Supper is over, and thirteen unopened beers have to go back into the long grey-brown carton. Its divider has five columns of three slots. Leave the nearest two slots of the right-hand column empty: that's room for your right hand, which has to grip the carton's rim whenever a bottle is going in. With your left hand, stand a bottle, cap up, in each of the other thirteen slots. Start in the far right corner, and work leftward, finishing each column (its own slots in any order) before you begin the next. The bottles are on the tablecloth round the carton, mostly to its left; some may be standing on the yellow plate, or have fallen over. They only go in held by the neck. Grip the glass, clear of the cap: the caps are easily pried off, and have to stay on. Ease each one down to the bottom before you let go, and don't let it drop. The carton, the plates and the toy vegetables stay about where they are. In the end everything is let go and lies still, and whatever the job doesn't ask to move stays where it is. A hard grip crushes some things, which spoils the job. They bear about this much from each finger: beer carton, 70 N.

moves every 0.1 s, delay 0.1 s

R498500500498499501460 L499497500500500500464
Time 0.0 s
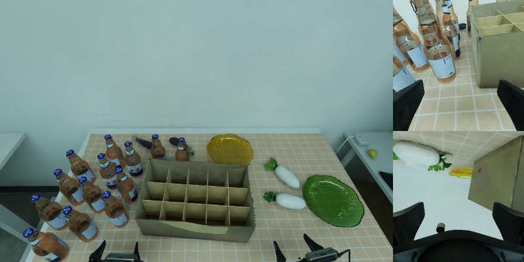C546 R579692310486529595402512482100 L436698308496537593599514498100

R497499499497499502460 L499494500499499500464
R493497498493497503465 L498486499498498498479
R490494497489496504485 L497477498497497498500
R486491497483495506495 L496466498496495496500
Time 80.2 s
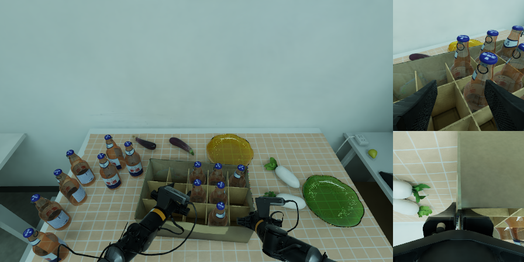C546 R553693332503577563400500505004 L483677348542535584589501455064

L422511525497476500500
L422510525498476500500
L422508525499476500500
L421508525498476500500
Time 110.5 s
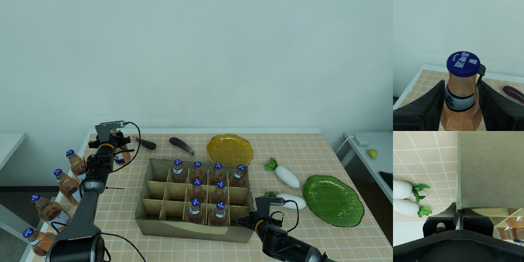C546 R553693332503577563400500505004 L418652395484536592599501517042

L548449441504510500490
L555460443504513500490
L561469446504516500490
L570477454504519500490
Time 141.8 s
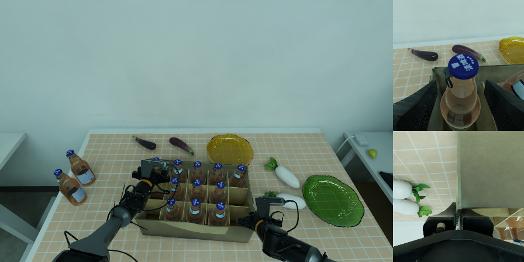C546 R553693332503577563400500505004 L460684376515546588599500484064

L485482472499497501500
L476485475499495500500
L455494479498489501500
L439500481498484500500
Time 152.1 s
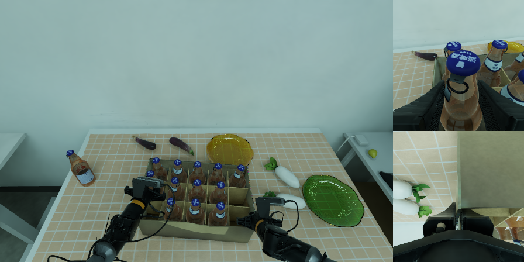C546 R553693332503577563400500505004 L459678358519538591598500480042

L496520499500499500490
L496518498
L496516497498499500490
L497516496497499501490
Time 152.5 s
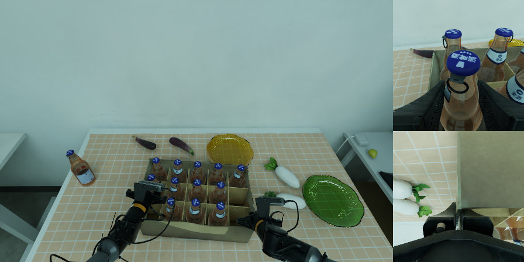C546 R553693332503577563400500505004 L459683358519536591598501480042

L497513496497499501523
L496510496497499501523
L496508496498499500519
L494531490490499502500
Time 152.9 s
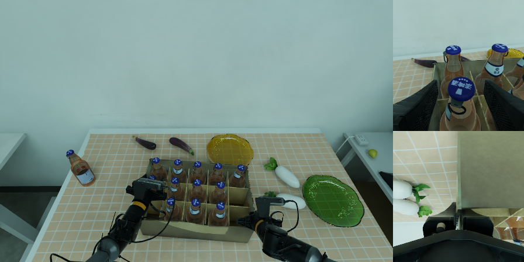C546 R553693332503577563400500505004 L460675361520525595598501479063

L493550487483499503500
L493554486481499504500
L494551487482499504500
L494540484484499504500
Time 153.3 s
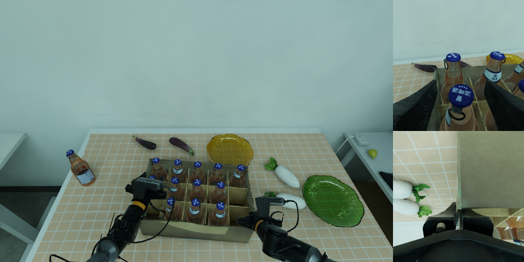C546 R553693332503577563400500505004 L460676360520526594598500479064

L494525482488499503500
L494506476493499502500
L493491471496500501500
L486487472497497501500
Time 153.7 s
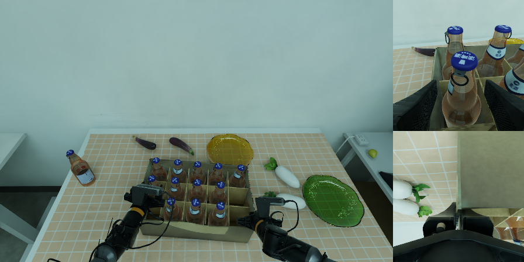C546 R553693332503577563400500505004 L458682354518536591598500480064

L480488475497495500500
L462493482497489501500
L447496487497483500500
L433501497497478500500
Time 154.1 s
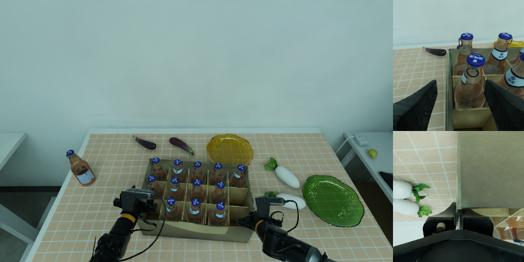C546 R553693332503577563400500505004 L449677347511536593599501488064

L426504505498476500500
L425505518498476500500
L428505530499478500500
L431501540501482500500
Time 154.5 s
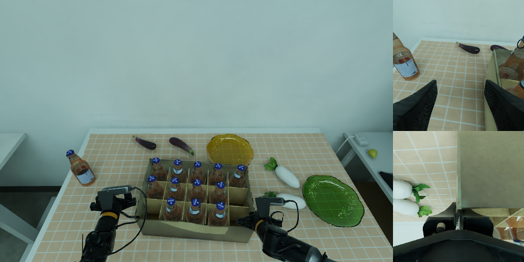C546 R553693332503577563400500505004 L425679350486539591599501515064

L432499545502484500500
L432498545502485500500
L432497543501486501500
L429496538501487501500
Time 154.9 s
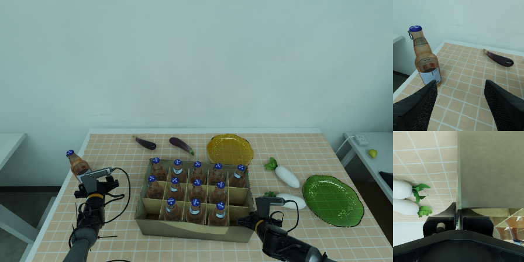C546 R553693332503577563400500505004 L402680365468538587594501534064

L428496534501487500500
L438501529501490500500
L449506526500492500500
L467510520499495499500
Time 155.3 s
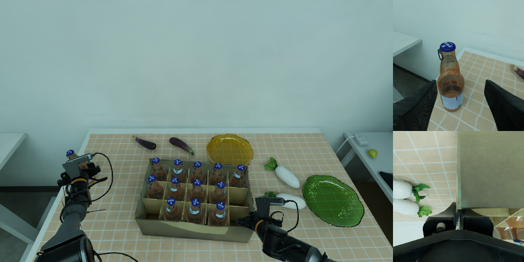C546 R553693332503577563400500505004 L380680376456536582588500547064

L480509516
L490505509
L495501504
L498499501
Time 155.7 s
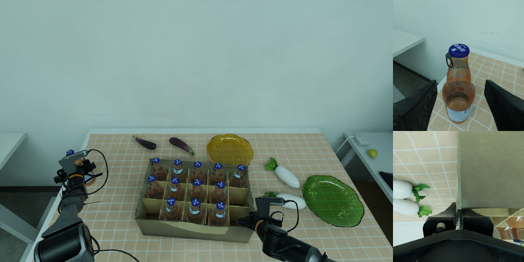C546 R553693332503577563400500505004 L373683381454537581587501549064

L498498500
hold
hold
hold
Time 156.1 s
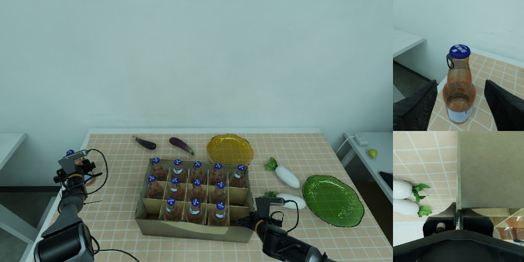C546 R553693332503577563400500505004 L373683381454537581587501549064

hold
hold
hold
hold
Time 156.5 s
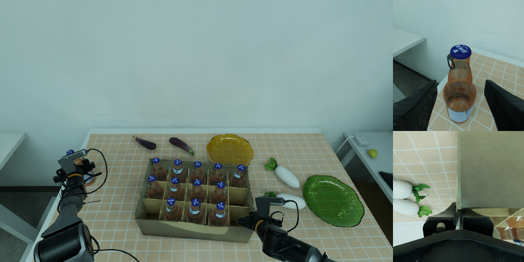C546 R553693332503577563400500505004 L373683381454538580587501550064

L497502506
L494505511
L490508517
L489511520
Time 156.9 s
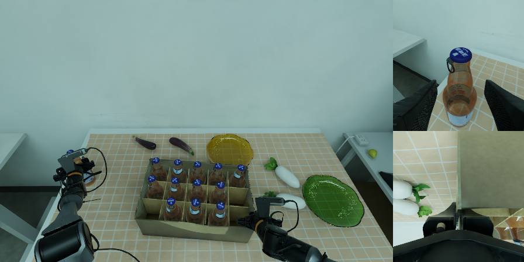C546 R553693332503577563400500505004 L371683384454537581587500550064

L489509518
L491508515
L495505509
L497503506
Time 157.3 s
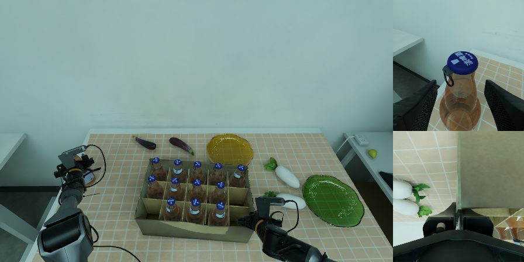C546 R553693332503577563400500505004 L368686389454537580587500550064

L499502503499500501460
L500502501499500501460
L500502501499500501460
L501502501499500501460
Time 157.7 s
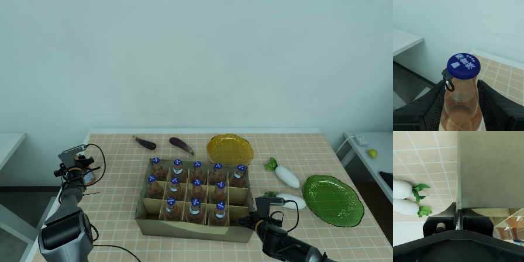C546 R553693332503577563400500505004 L367687390453537580586500550042

L501502501499500501460
L501501501499501501460
L500475504507501505490
L499448507515501509490
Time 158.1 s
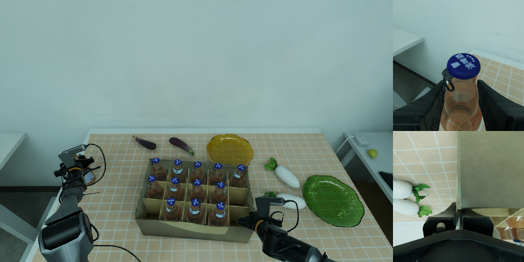C546 R553693332503577563400500505004 L367687390453537580586500551041

L499451506514501508490
L499455506513501508490
L499455505513501507490
L499455505513501507490
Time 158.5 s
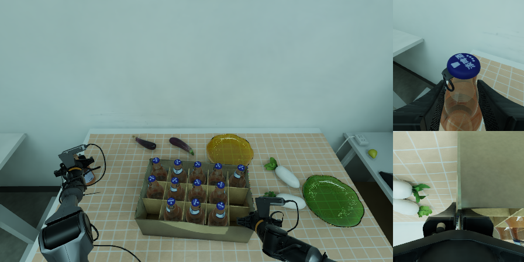C546 R553693332503577563400500505004 L367687391453537580586500550041

L499455505513501507490
L499455505513501507490
L511447497510501505490
L522438489506502502490
